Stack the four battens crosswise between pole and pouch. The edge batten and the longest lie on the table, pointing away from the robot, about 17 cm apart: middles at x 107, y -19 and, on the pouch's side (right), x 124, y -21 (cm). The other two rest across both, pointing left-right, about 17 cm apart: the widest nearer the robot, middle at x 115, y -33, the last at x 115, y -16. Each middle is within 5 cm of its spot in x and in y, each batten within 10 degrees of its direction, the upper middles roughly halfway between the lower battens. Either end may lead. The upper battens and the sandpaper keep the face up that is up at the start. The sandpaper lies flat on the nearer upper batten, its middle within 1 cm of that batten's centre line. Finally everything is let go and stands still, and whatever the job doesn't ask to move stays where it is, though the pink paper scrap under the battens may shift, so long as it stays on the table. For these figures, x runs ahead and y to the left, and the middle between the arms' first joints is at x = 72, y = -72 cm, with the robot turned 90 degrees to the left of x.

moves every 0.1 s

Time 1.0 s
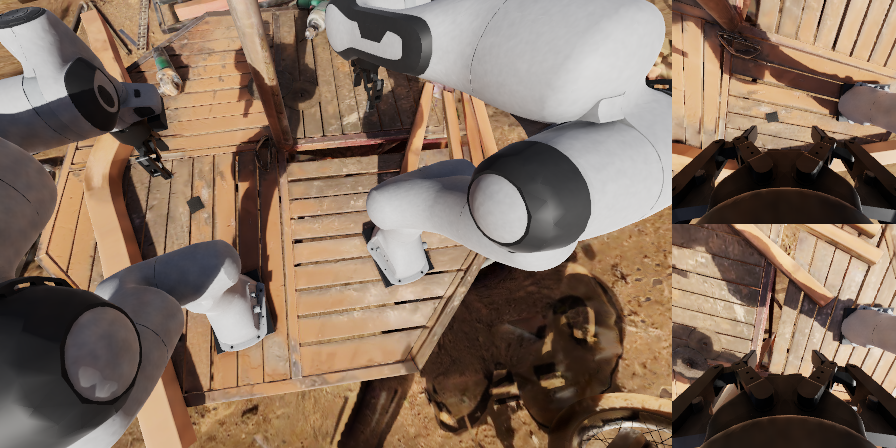C569 R523637397498600501534501406085e564554285 L397641348501600497535497406085e436552239

R515503504500496500491
R529507508500492500491
R555513516501484499494
R575519521501479499500
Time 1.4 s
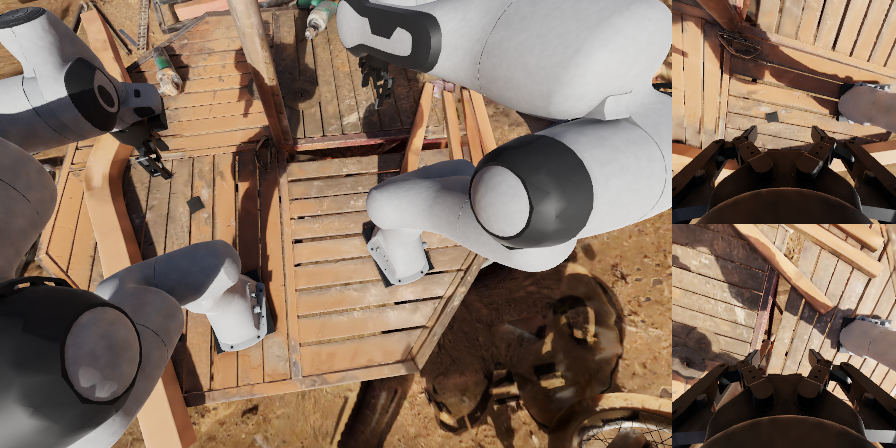C569 R531638399499600501542501409076e564554285 L397641348501600497535497406085e436552239

R586524523501476499500
R589527524500474499500
R589528525500473499500
R588528526500472498500
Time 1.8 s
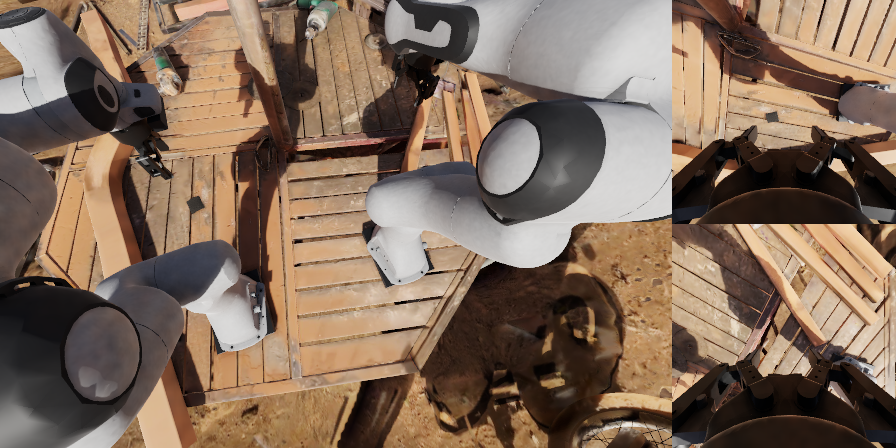C569 R558644406498600502563503422076e566553288 L397641348501600497535497406085e436552239

R588526528500472498500
R589525529500472497500
R590524531500472497500
R592524531500472497500
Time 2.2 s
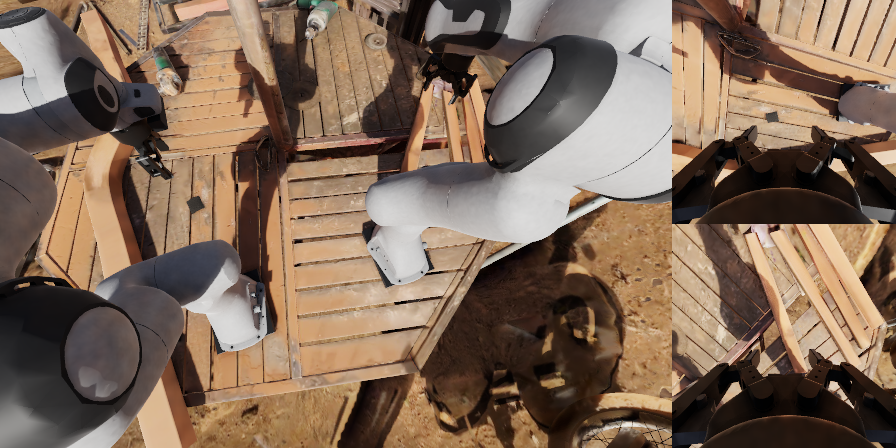C569 R584650412497600504581505442076e568550298 L397641348501600497535497406085e436552239

R593525532499472496500
R593525533499472496500
R591525534499472496500
R590525536499472496500
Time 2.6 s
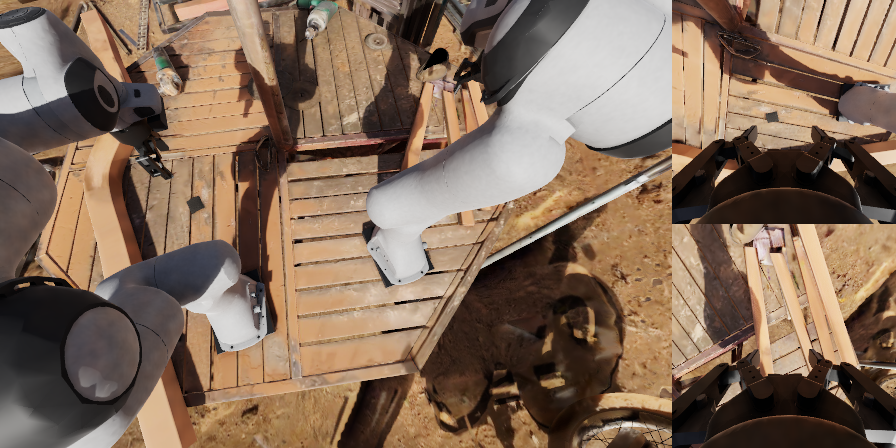C569 R611657419496600505594506466076e569548315 L397641348501600497535497406085e436552239

R589524535498473495500
R568518529498480494500
R571519529497480492500
R567520527497480493500
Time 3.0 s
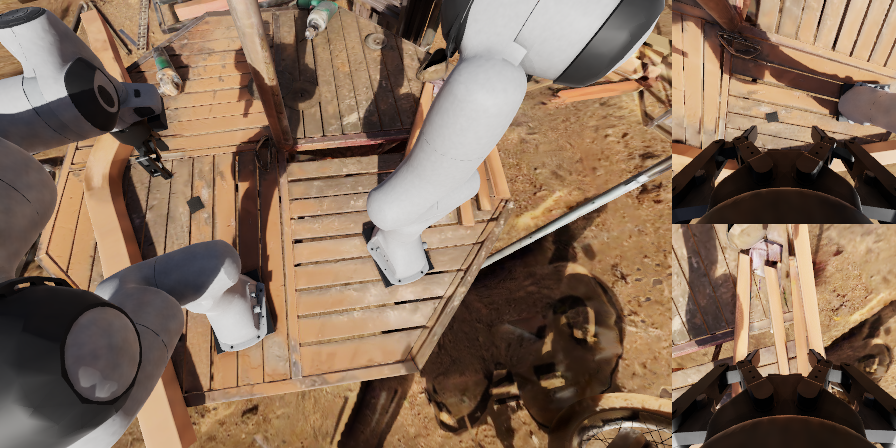C569 R631661426497600507599504486076e562549340 L397641348501600497535497406085e436552239

R569521524497480494500
R559521518496484496500
R545518514496487498500
R526513511497491500500
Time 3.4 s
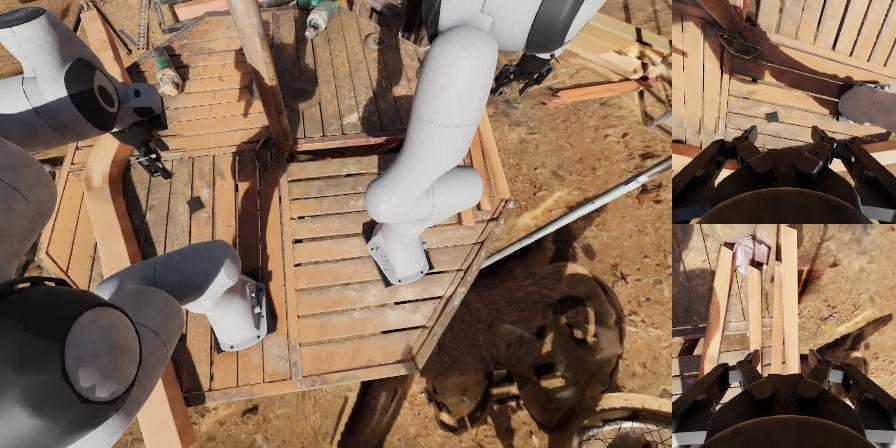C569 R648665430501600505600499501076e561556357 L397641348501600497535497406085e436552239

R512508509498494501500
R503504507499497501500
R499503505
R498502504
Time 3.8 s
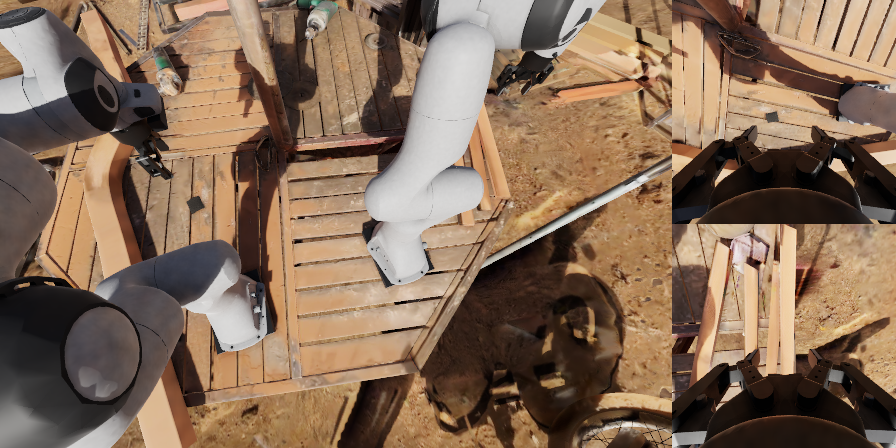C569 R650666432501600504600499504076e562559361 L397641348501600497535497406085e436552239

R499503502
R501503501
R502502500
hold
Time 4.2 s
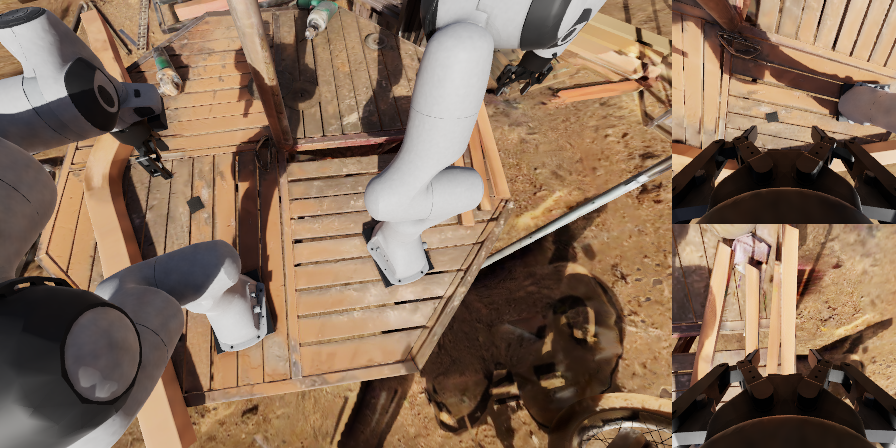C569 R650667432500600504600500505076e562559362 L397641348501600497535497406085e436552239

hold
hold
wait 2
R502514501
R504529502
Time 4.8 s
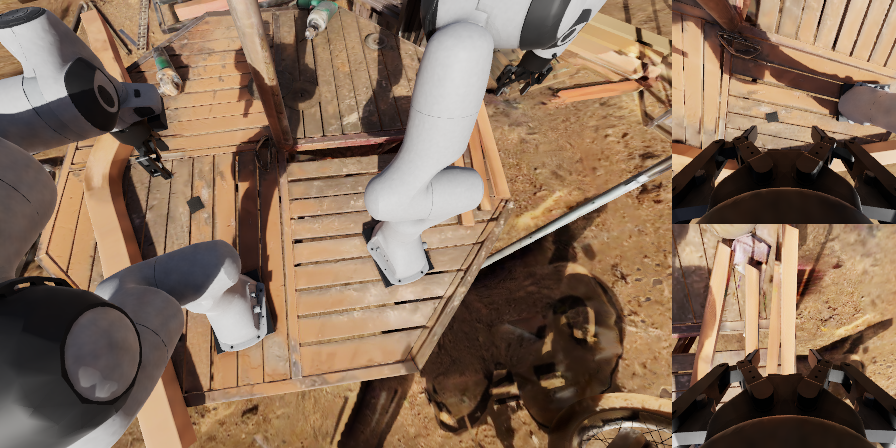C569 R650668432499600504600500505076e563560363 L397641348501600497535497406085e436552239

R510554503
R517575504499501499500
R520585504
R521588505498501497500
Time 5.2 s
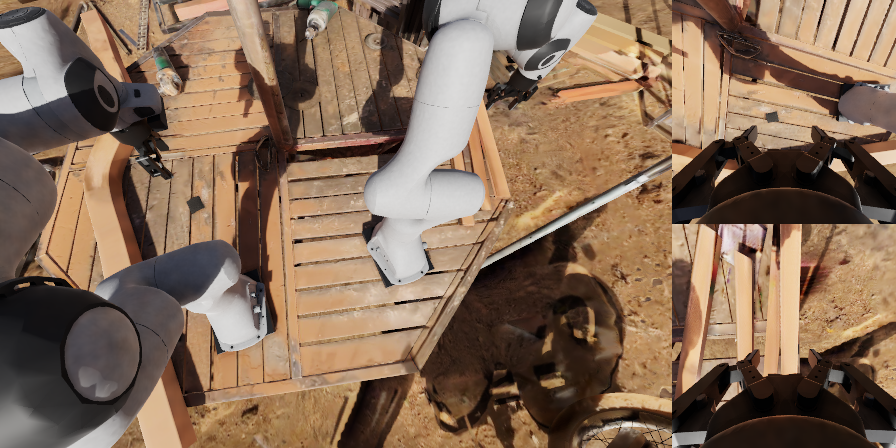C569 R652687432496600504600503504076e567568371 L397641348501600497535497406085e436552239

R518574506499500496500
R515559507500500496500
R511539508501500496500
R509524508501500497500
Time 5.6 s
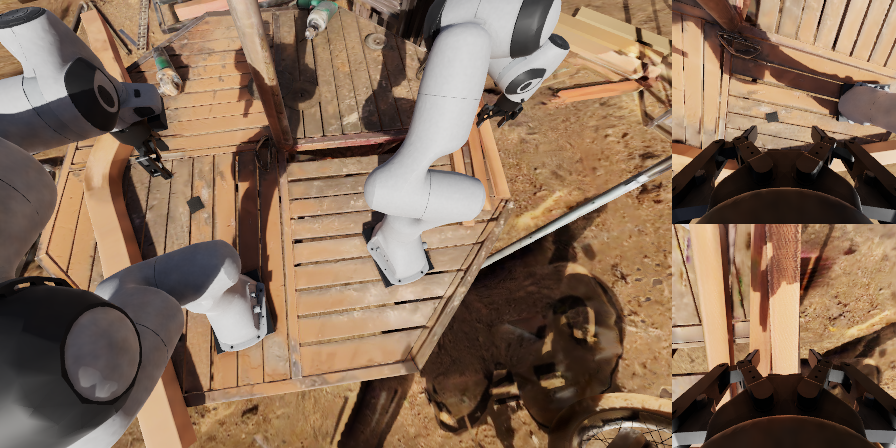C569 R654707432497600502600503503076e572578380 L397641348501600497535497406085e436552239

R508515507502499497500
R507511506502499497500
R504506502502499497500
R501503499501500497500
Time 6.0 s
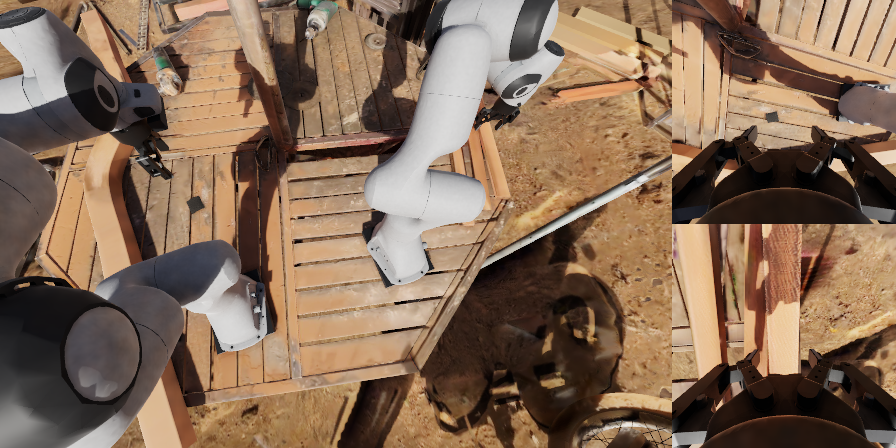C569 R654711433497600502600503503076e574581381 L397641348501600497535497406085e436552239

R501500499501500497500
R501498500501500497500
R502498499502500496500
R502498499502500496500
R501498499501500497500
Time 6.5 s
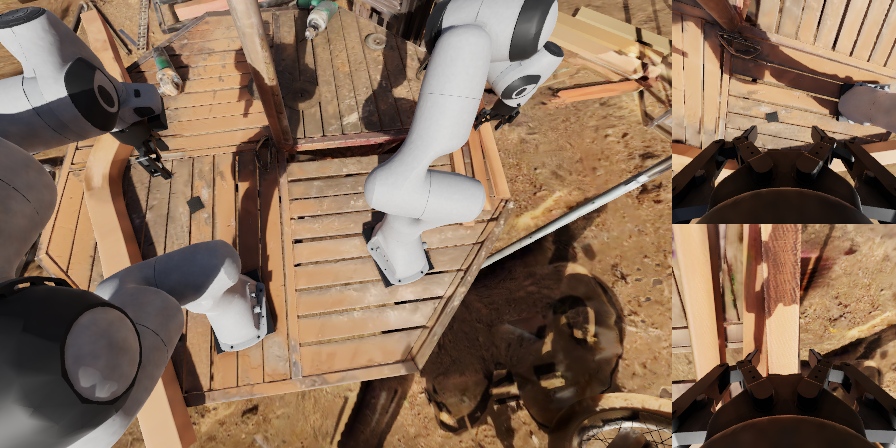C569 R655711433497600503600502503076e574581382 L397641348501600497535497406085e436552239

R501498499501500497500
R500498499
R499497499
R497497499
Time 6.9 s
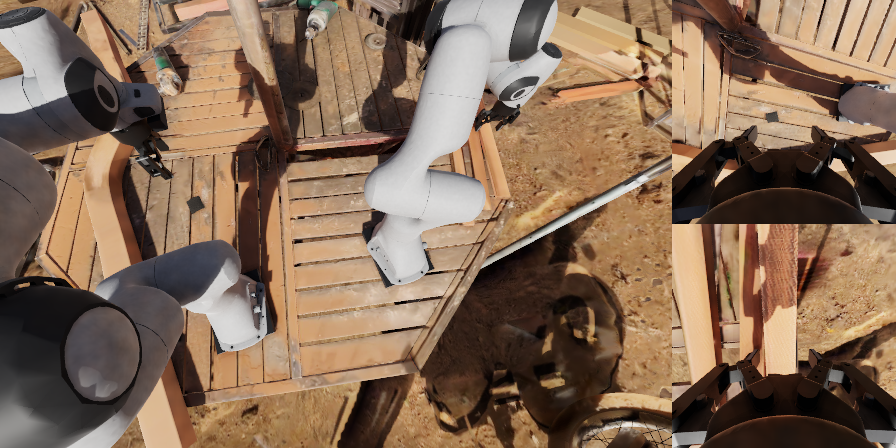C569 R655712433500600503600500503076e573581382 L397641348501600497535497406085e436552239

R497496499
R497496500
R498496500
R499497499
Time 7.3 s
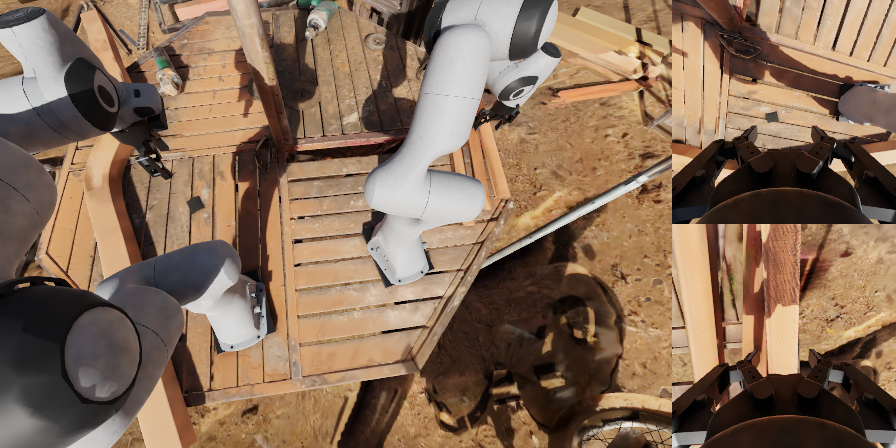C569 R655711433500600504600500503076e573580381 L397641348501600497535497406085e436552239

hold
hold
hold
hold
hold
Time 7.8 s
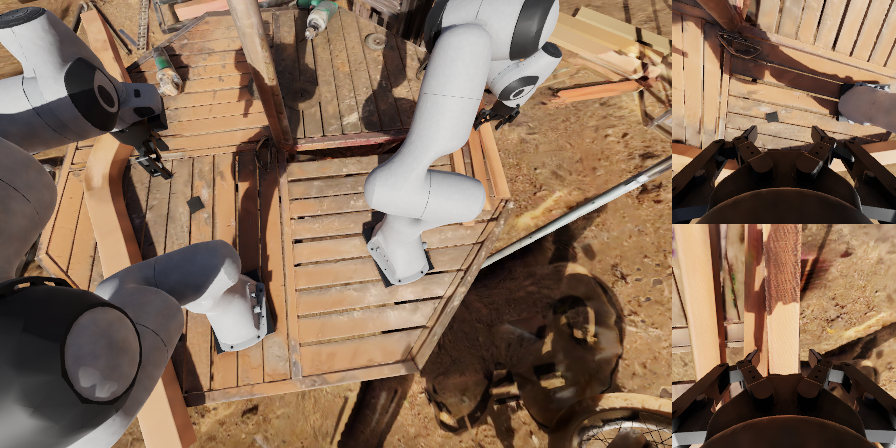C569 R654711433500600504600500503076e573580381 L397641348501600497535497406085e436552239

R501501500500500500460
R501501500500500500460
R501501500500500500460
R501501500500500500460
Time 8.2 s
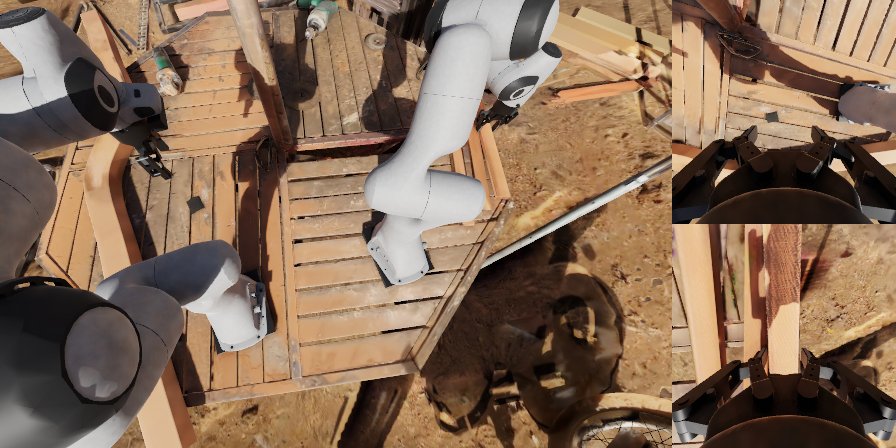C569 R654711433500600504600500503054e573580381 L397641348501600497535497406085e436552239

R501501500500500500460
R501501500500500500460
R500501500499500500466
R500501500499500501467
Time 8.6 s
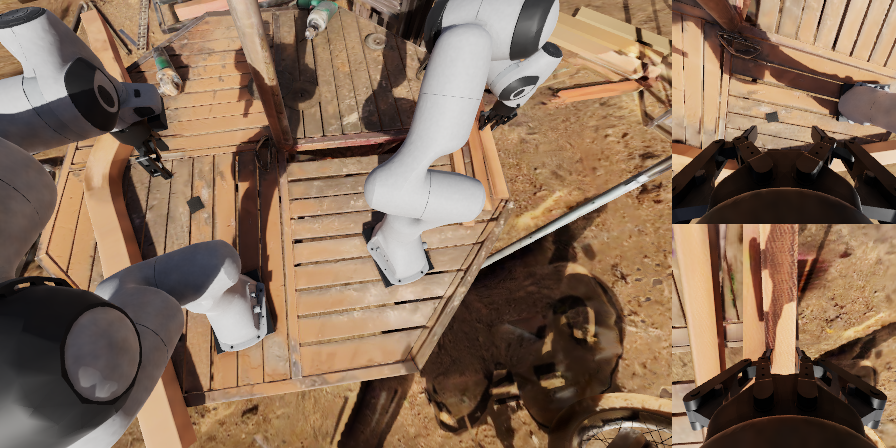C569 R655710433500600504600500503033e573580381 L397641348501600497535497406085e436552239

R500494500499500501467
R500487500499500501467
R500477500
R500466500
R500463501
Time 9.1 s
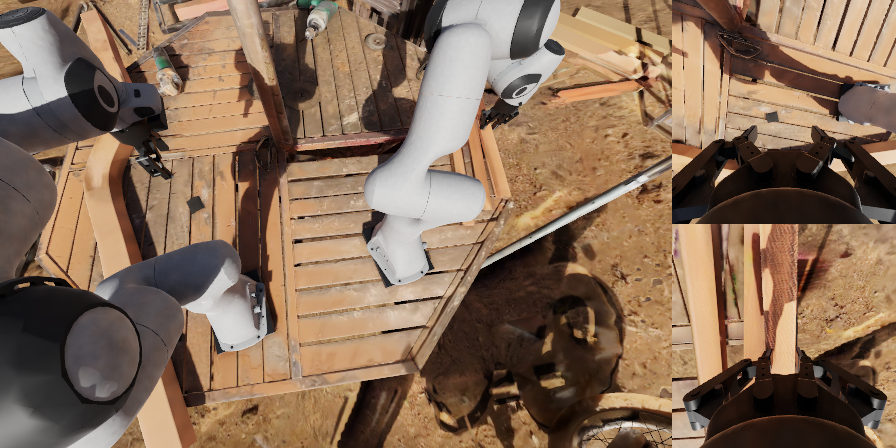C569 R655708432500600504600500504033e572579380 L397641348501600497535497406085e436552239

R499463501
R498471501
R497480499
R497487498
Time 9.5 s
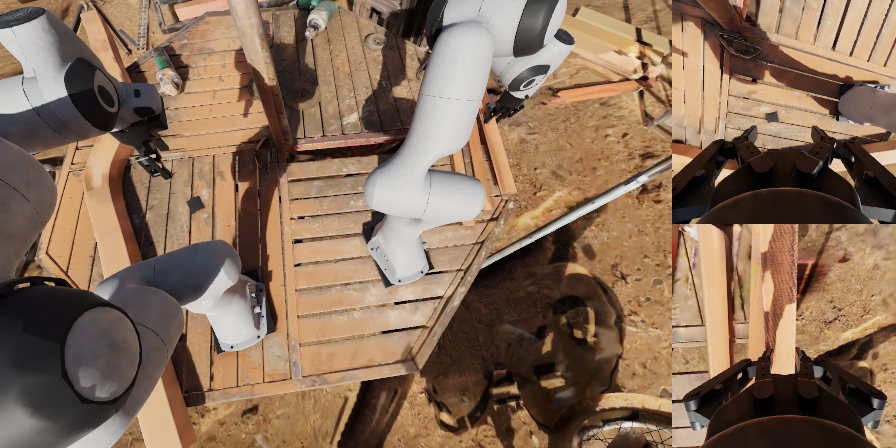C569 R655702434499600505600500505033e572576378 L397641348501600497535497406085e436552239

R497491497
R497491497
R498490498
R498490499
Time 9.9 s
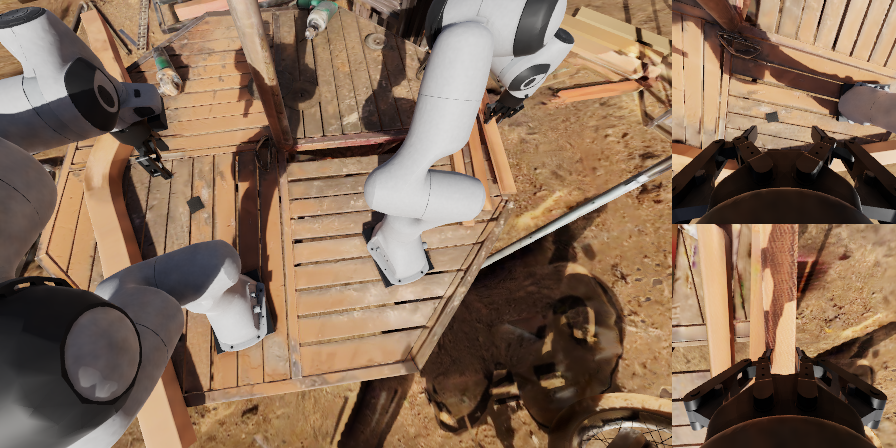C569 R655701433499600503600500504033e571575378 L397641348501600497535497406085e436552239

R498492499
R499495499
R499498499
hold
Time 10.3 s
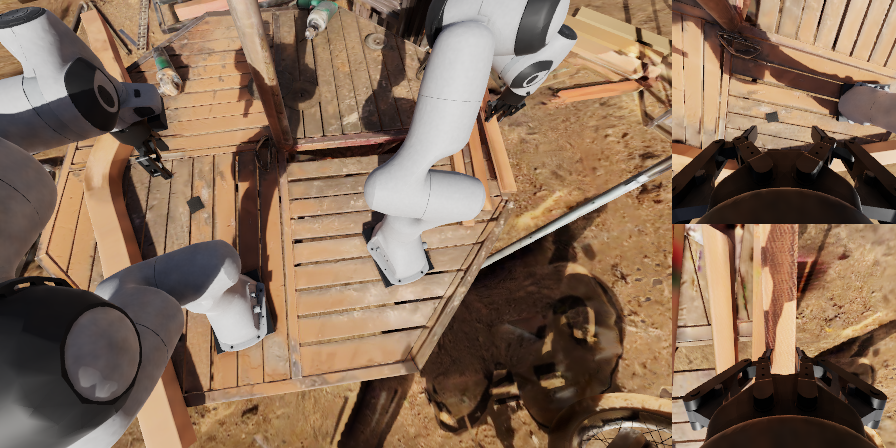C569 R655699433499600503600501503033e571574376 L397641348501600497535497406085e436552239

R500502500
R501502500
R501502501
R501501501
R501501501
R501501501
R501501501
R501501501
R501501501
R501501501
R501501501
R501501501
R501501501
R502501501
R495487502500499499490
R489473502499499499490
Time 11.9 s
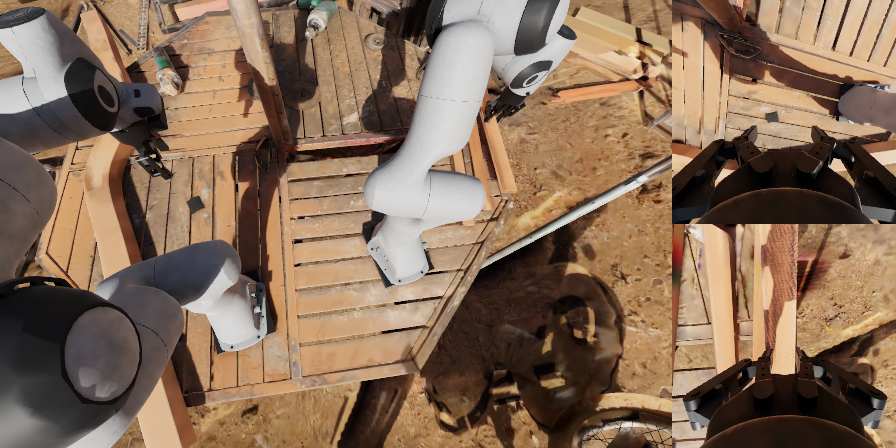C569 R654699433500600502600500504033e570573376 L397641348501600497535497406085e436552239

R468456504498498499490
R447443505498498500490
R422451505499497502490
R405464503500496503490
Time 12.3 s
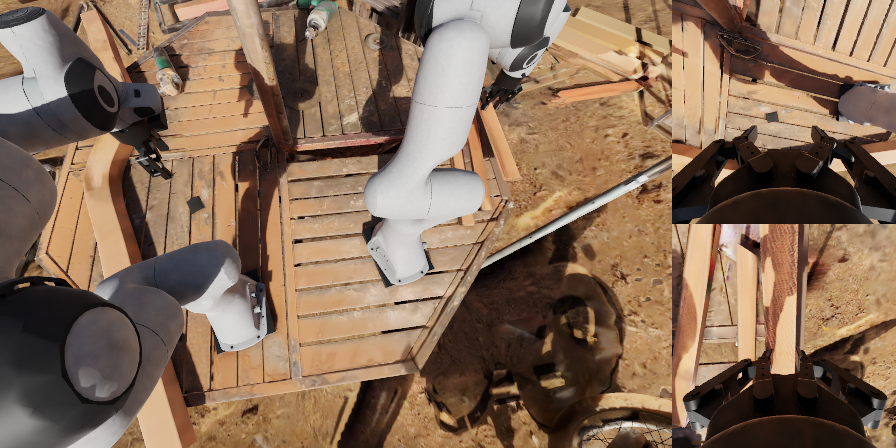C569 R642686437503600499600497508033e562566370 L397641348501600497535497406085e436552239

R396481500501495504490
R396493497501495503490
R400499497502495502490
R403501498502496501490
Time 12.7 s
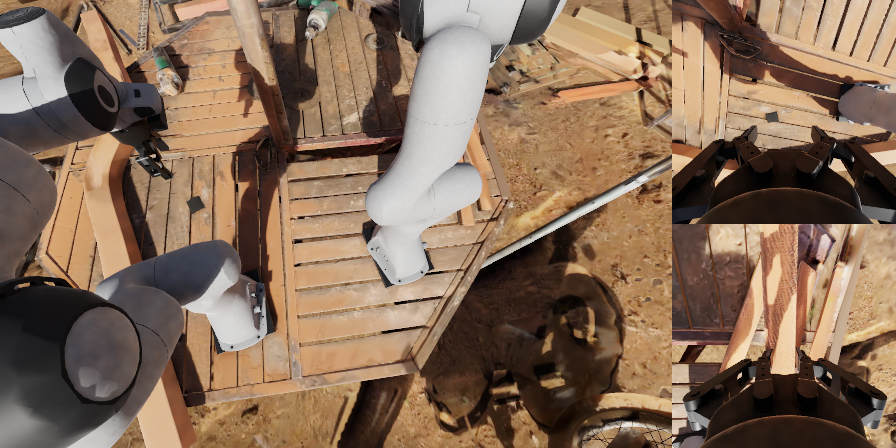C569 R612684440501600498599499514033e554557361 L397641348501600497535497406085e436552239

R405502500503496501490
R406502502503496501490
R407504503503496502490
R408505503503496502490
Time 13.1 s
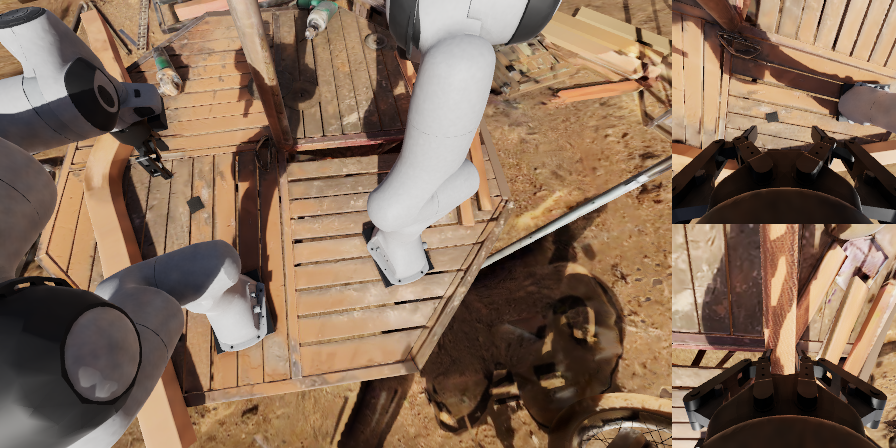C569 R583687442501600498598499520033e548554355 L397641348501600497535497406085e436552239

R409509504502497501490
R411511505502497501490
R412515506502498500490
R414518507502498500490
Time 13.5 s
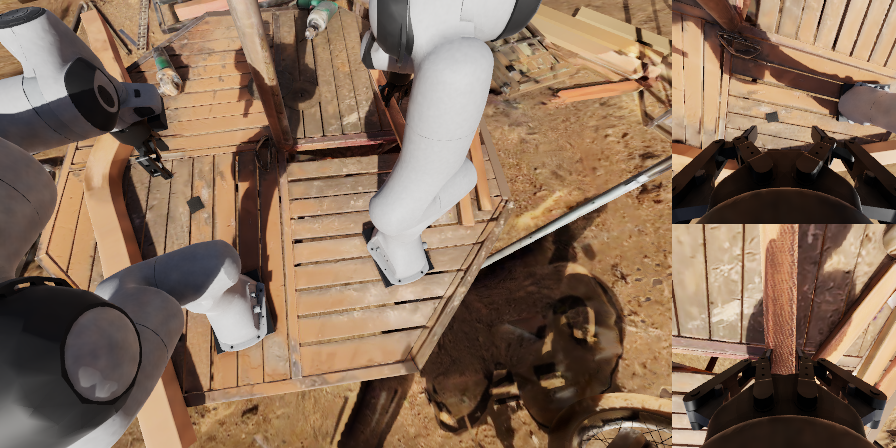C569 R554690444500600499597500525033e542554354 L397641348501600497535497406085e436552239

R415522509502498500490
R416526510501498500490
R425532512
R433536515501500500490
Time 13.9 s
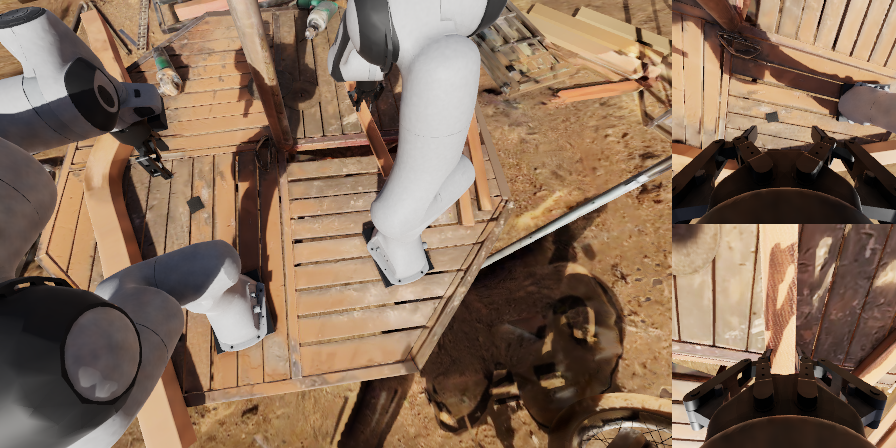C569 R528696444501600499596499529033e534557357 L397641348501600497535497406085e436552239

R455539515
R473540514
R489535512501503501490
R498528511501503501490
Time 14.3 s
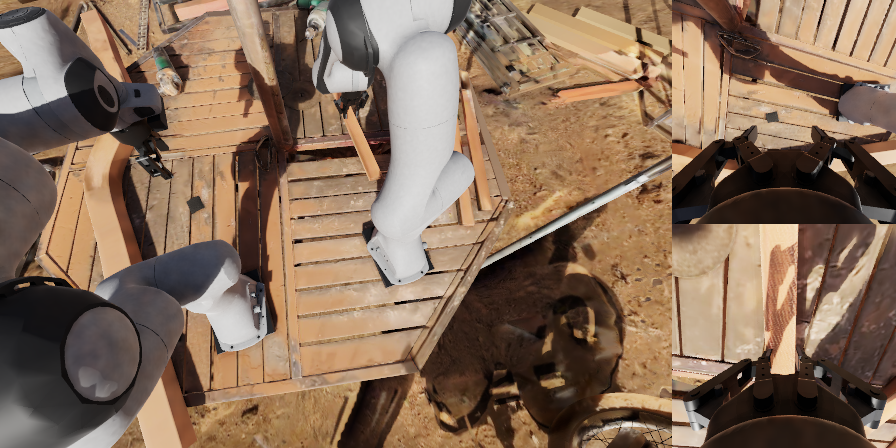C569 R519707446502600499595498530033e527563363 L397641348501600497535497406085e436552239

R500521510501503502490
R500517509501502502490
R500511508501502503490
R501508506501501503490
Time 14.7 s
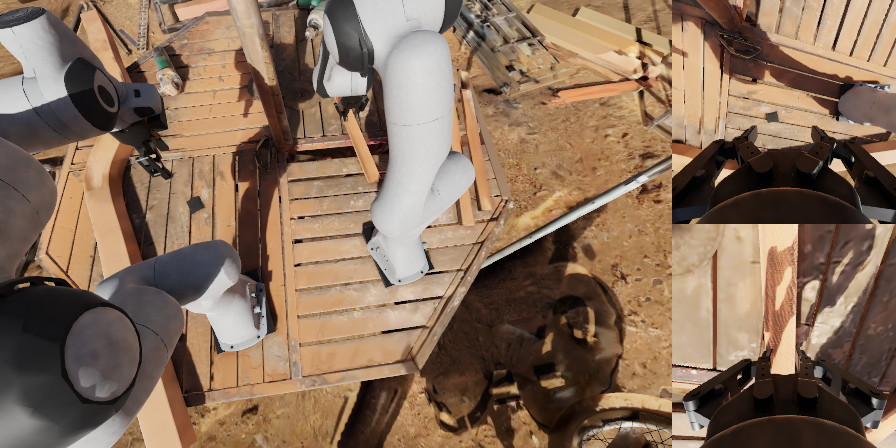C569 R519710447502600500596498529033e525566366 L397641348501600497535497406085e436552239

R501506504
R501505504
R500505504
R500505504
R500505504
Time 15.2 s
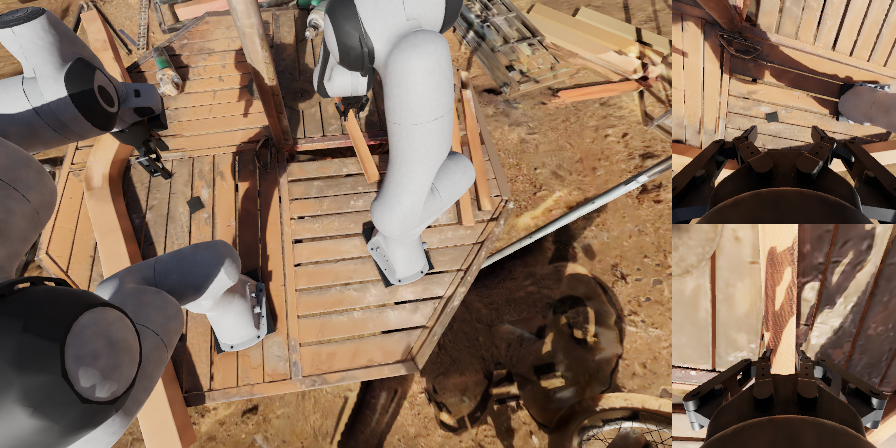C569 R519711447502600500596498528033e526566366 L397641348501600497535497406085e436552239

R500505504
R500505503
R500505503
R500505503
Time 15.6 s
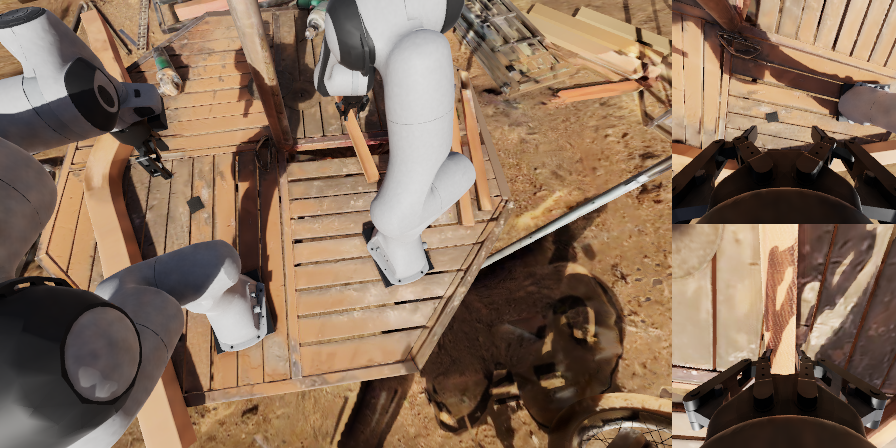C569 R519711447500600500596500528033e526566366 L397641348501600497535497406085e436552239

R500505503
R500505503501500500529
R500505502501500500529
R500505502501500500529
